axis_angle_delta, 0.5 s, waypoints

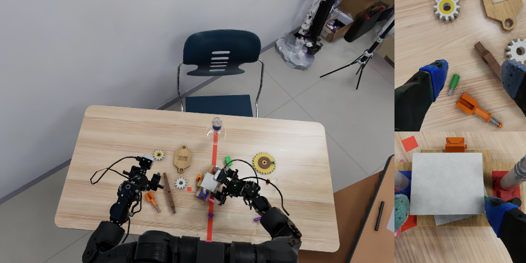R 312 -8 53, 27 66 -70, 92 -40 -2, 69. L 309 252 153, 61 -19 -77, -28 -96 1, 50. Camera -28 50 1249, 44 3 -90, 9 -100 1

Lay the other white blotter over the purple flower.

right position: 0.4 0.0 0.3; rotation: 0.29 -0.92 -0.27 1.1; gripper: 2.8
left position: 0.0 0.0 0.0
